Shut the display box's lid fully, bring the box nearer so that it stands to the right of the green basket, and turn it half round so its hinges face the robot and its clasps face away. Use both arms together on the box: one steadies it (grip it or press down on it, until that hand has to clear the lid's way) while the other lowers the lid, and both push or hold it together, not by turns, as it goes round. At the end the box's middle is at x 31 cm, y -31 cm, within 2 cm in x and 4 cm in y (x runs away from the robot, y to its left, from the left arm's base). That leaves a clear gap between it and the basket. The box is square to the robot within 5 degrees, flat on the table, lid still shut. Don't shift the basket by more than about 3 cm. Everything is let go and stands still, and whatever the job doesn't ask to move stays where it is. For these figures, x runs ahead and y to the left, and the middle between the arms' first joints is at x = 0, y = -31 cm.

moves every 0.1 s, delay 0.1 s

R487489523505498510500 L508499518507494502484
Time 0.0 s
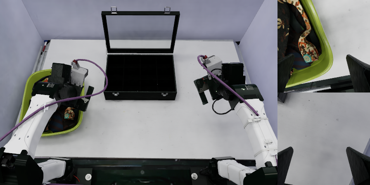C559 R573689367491575566590478537093 L433700358509587548595508468093

R474478546511495520500 L516497537515489503484
R464469571514492527500 L534497551522487502460
R460457589519491532500 L545496560527485501470
R459450595521488532500 L553493558530485498460
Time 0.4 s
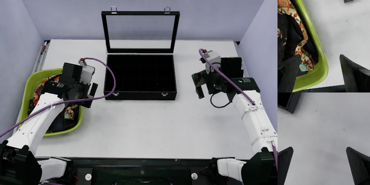C559 R568690376479573566591491540093 L440702364504583555595514472060

R459449593522486532500 L556489556532484495471
R459448589523483530500 L557486550532483491460
R459447586524481529500 L558484546532483487473
R459445583526479527500 L560483540532483484487
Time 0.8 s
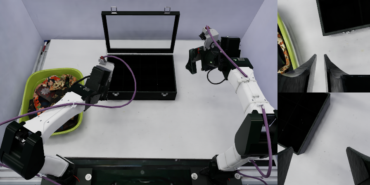C559 R558684403455555570587510548093 L459704376500569572596519481007

R460443580528477526500 L561483535531483481500
R462444577531476522500 L560485528529484479500
R465446573533475519500 L559487523527485478500
R475459559527482512500 L546494516519490484500
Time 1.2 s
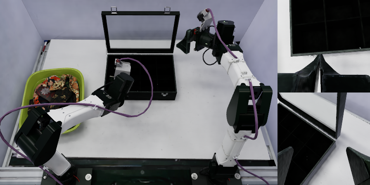C559 R546676432430525567572517568093 L481707383500550587599510494000

R485472545520489506500 L534500509511495490500
R492477523513495503500 L518495508507497493500
R495475510510497502500 L508488509506496494500
R496476503509498502500 L505483510507496494500
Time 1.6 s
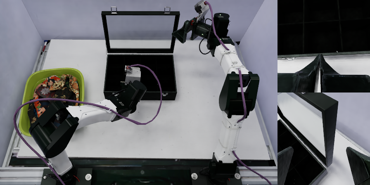C559 R543675443425514565566513574093 L489711383501546589600507495000

R497477502508498502500 L504483510506496494500
R498478501507498502500 L504484509506497495500
R498480501506498501500 L504485509506497495500
R498483501505498501500 L505486508505498495500
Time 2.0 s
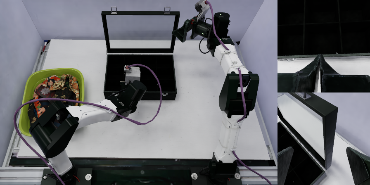C559 R543673444425512565566511575093 L489710383501544590600505497000

R498486501504499501500 L504488507504498496500
R499494500 L504491505503499498500
L502495503
R500502500
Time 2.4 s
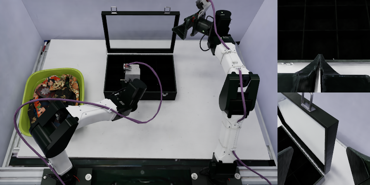C559 R542669444424508564564508576093 L490706385500540592600501499000

R501503500 L500503499
R501503500 L500503498
R501503500 L500503499
R500503500 L499502499
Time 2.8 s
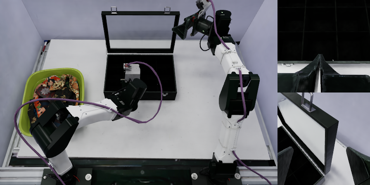C559 R542669444424508564564508576093 L490706385500540592600501499000

R500503500 L499502499
R500503500 L499502499
R501503500
R501503500 L499502499
R501503500
R500503500
R500503500
R500503500
R501502500
R500502500
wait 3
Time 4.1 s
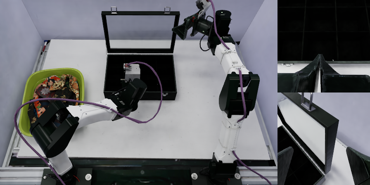C559 R542669444424508564564509576093 L490706386500540592600501499000

R493504507500501500500 L502506504501501498500
R486506514499503499500 L505511509502502496500
R476508521 L505521511502502497500
R467509525499501499500 L503530512501501498500
R467504521 L497535507498501500500
R473499517501499500500 L494534503496501502500
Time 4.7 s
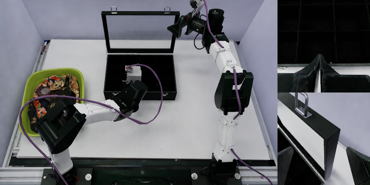C559 R536672449424510565565509575093 L491713387501539592600501498000

R486494510503499500476 L489536492491502506500
R494489505504499501476 L485542484486503510500
R498490502504500501483 L483547481485503511500
R498491502504500501500 L481551480485502512500
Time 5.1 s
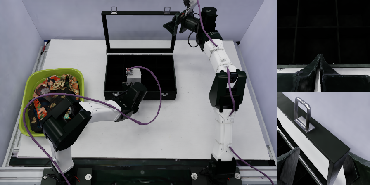C559 R532672452424510564564509576070 L491717388501540591600502498000

R498491502503500501500 L480551480485502512500
R498491502503500501500 L480550480485502512500
R498491502504500501500 L480550480484502513500
R498491502504500500500 L481550480484503513500
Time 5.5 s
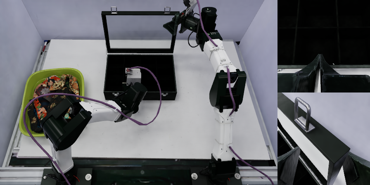C559 R532672452424510564564509576070 L491717388500540592600502499000

R498491502504500500500 L480550480484502513500
R498492502503500500500 L481550480484503513500
R498493501 L480550480484503513500
R498495501 L480550480484502513500
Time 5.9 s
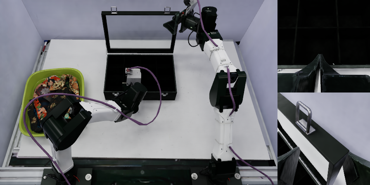C559 R532670452424508564564507576070 L491717388500540592600502499000

L480550480484502513500
R498502500 L480550480484502513500
R499502500 L480550480484502513500
R499502500 L480550480484502513500
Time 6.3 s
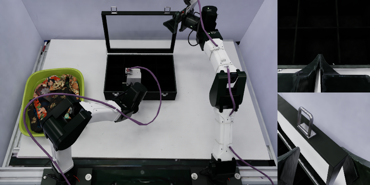C559 R531670452424507564564507576070 L491717388500540592600502499000

L480550480484502513500
L480550480484502513500
L480550480484502513500
L481550480484503513500
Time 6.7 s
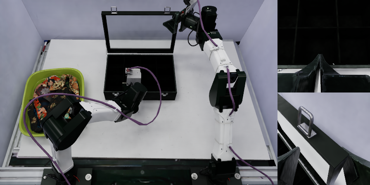C559 R531670452424508564564507576070 L491717388500540592600502499000

L480550480484502513500
L480550480484502513500
R499498491508494495500 L480550480484502513500
R498496483516489489500 L480550480484502513500
R499501470520484483489 L480550480484502513500
R501504457521482479489 L480550480484502513500
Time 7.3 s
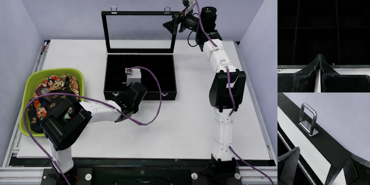C559 R531672452422508562562500578068 L491717388500540592600502499000

R503496450521482478487 L480550480484502513500
R500491446519482479494 L480550480484502513500
R499493449518484479492 L480550480484502513500
R498495451517485479495 L480550480484502513500
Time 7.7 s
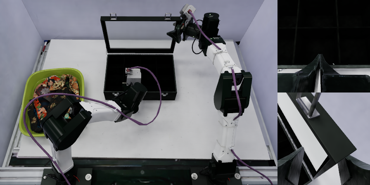C559 R534677443418515556551476582055 L491717388500540592600502499000

R498497452517485479492 L480550480484502513500
R497499452517486479494 L481550480484502513500
R496500451518486479492 L480550480484502513500
R495501450519486479495 L480550480484502513500
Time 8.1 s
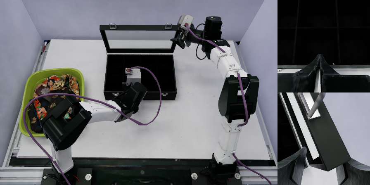C559 R537678433418525551535451580046 L491717388500540592600502499000

R493500448523484480492 L481550480484503513500
R492500447526482482495 L480550479484503513500
R490508443520483486492 L480550479484503513500
R489516440513484490495 L480550479484503513500
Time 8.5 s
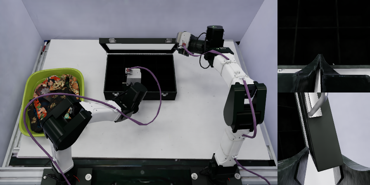C559 R538682421419532548516432572038 L491717388500539592600502499000

R492510455508488495500 L480550479484503513500
R497503472506492498500 L480550479484503513500
R497491486505494500500 L481550479484503513500
R498490488504495501500 L480550480484502513500
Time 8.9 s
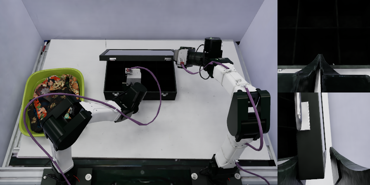C559 R536687412417535544507429570035 L491717388500539592600502499000

R498490488503496502500 L480550480484502513500
R498490488502496502500 L480550479484503513500
R499491489502497502500 L481550479484503513500
R499491492501497502500 L480550479483503513500
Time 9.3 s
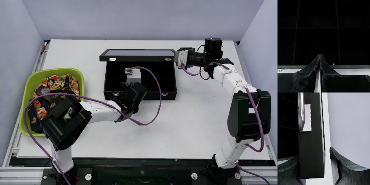C559 R536687411416535543505427569035 L491717388500539592600502499000

R499495495 L480550479483502513500
R499498498 L480550479483502513500
L481550480484503513500
L481549480484503513500
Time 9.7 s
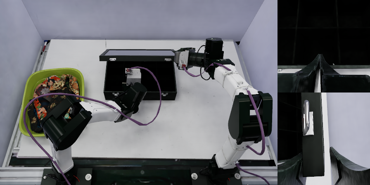C559 R535685409415533541504427568035 L491717388500539592600502499000

L481549480484503513500
R501502497508498497500 L481547481485502512500
R501503494516496493500 L482544483486502511500
R501505491523495490500 L483541485488501510500
R502504492527494488500 L484538487489501509500
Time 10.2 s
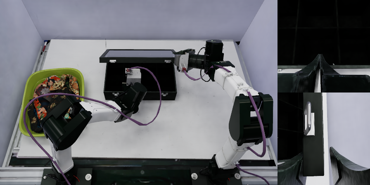C559 R535686406414532540499421562035 L491717388500539592600502499000

R502512491530496488500 L488515494495498504500
R502521490531497487500 L492493501502495498500
R502530489530499488500 L488493483498495501500
R502531494529501488500 L483493464495495504500
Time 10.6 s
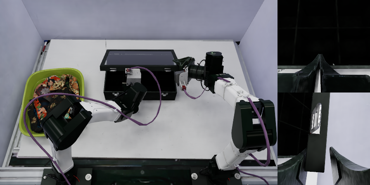C559 R535694399414531541489411543035 L490717388499539592600502500000

R502533497528502487505 L487489451494499506500
R502535498528502486505 L493486444494505506500
R501536496519501488505 L497485456492513509500
R499540494510500491500 L496484470491518511500
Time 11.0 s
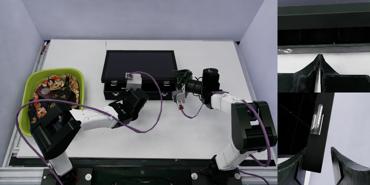C559 R535705394416530545479405524039 L491712374503543590600507494000

R506531487501498494500 L492480482490522512500
R512523480494497497500 L490478487489525513500
R524512476490499500500 L485476495490524511500
R532503473488500502500 L485473502491522509500
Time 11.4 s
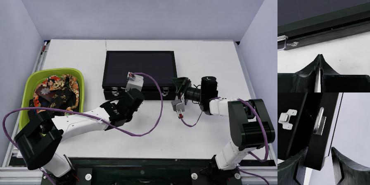C559 R537711390416533543475406523040 L488707370512551585596515477000

R532502482476504507495 L484475509492521506500
R526507492464507512495 L483478512493520505500
R519513502453509515490 L480483515493519505500
R518516507447511516493 L479485516493518504500
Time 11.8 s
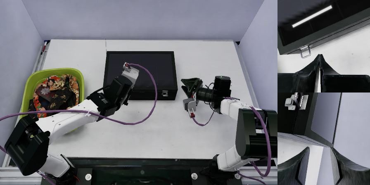C559 R548706388415533542485409539034 L480702375521560577589521460000

R517524508441515516488 L478485519494517503500
R518530506437518516492 L476487521494517502500
R514535505435520514487 L475492522494517501500
R512537505435521513492 L475497522493517501500
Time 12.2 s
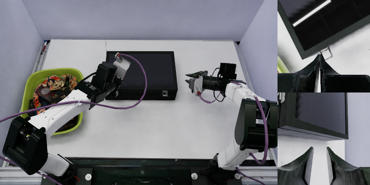C559 R552705395415538537503434575021 L469699382526565571584522450000

R510539506435523511488 L475501522492518500500
R509542506436525509493 L475502521492518499500
R508542506438526507491 L476503521494519497500
R506542506440527506500 L478505520494519495500
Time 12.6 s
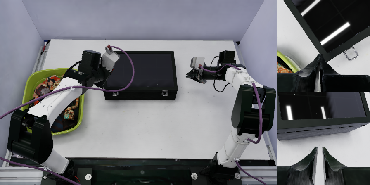C559 R554710401417545532524478595007 L457701391531571563578519440000

R504539506444528505493 L481507519495521493500
R501538506447528504500 L484508520496521492500
R498536507450528503500 L489510519498522490500
R496534509453528502500 L493511518499523488500
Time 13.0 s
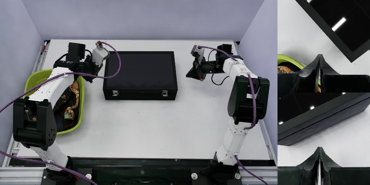C559 R555715406420553530546520587000 L447706398540574554570513430000

R496533510455529502500 L500512518502524486500
R496532510457530502500 L505512519504524484500
R495531511459531502500 L513513519506525482500
R495531512461532502500 L518513520508526481500
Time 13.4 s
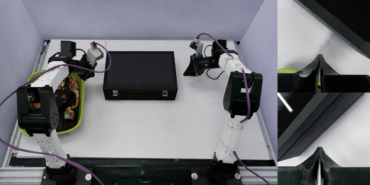C559 R553719411425559530562548562000 L444715404556571544558505418000

R493531512465531502500 L524516518509524480500
R491532513468530501500 L526519516509522480500
R487530511476522500500 L525513511505514485500
R484528510484514499500 L522506508502506490500
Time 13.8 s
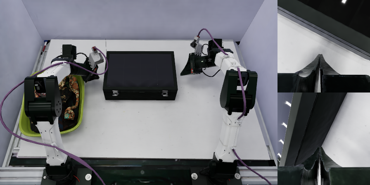C559 R551722413429563531571563533000 L448725407570563535544501410000

R484524506491507498500 L520493506502502493500
R486521504495503497500 L520486505502501494500
R488519502496502497500 L522487500501502493500
R489519500495501497500 L522487497499503493500
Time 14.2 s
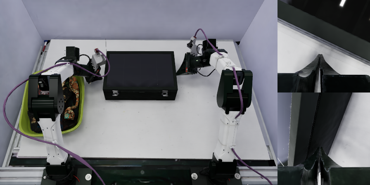C559 R545723414429564530571566524000 L452728409572561534542501409000

R488518496495500499500 L521486494499504491500
R485516493494498501500 L521486491498506490500
R483516493494497500500 L519486491498505490500
R482516493495497500500 L518487492499505491500
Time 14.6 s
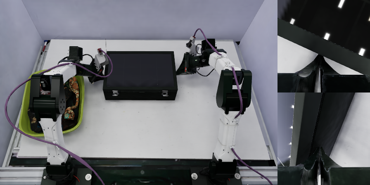C559 R544723414429564531571567524000 L455728409574560532540500408000

R482516493495497500500 L516487493499504492500
R482516493495497500500 L516487492499504492500
R482516493495497500500 L516488492499504492500
R482516493495497500500 L516488492499504492500
R483516493495497500500 L516487493499504492500
R483516493495497500500 L516487493499504492500
R482516493495497500500 L515488493499504492500
R483516493495497500500 L515488493499504492500
R459490481490491510500 L541471487502513482500
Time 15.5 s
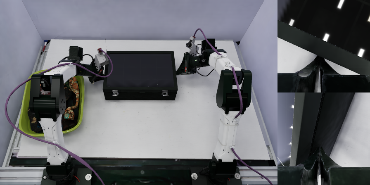C559 R544723414429564531571567524000 L455728409574560532540500408000

R436463468486486520500 L566454481504523471500
R430448468489483523500 L572439478507526469500
R424434468494481527500 L578424476511529467500
R428438471494483526500 L575424476516529470500
R432444472492484525500 L573424476521529473500
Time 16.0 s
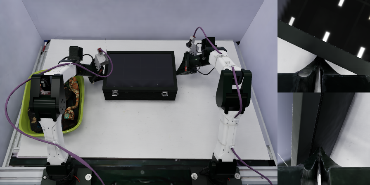C559 R544722413430566528571567521000 L455728409574559533541500409000

R434445470489486525500 L573422468525531475500
R435448469485487526500 L573421461529533477500
R436454467482488526500 L574420454531535479500
R437457466480489527500 L575418454535535480500
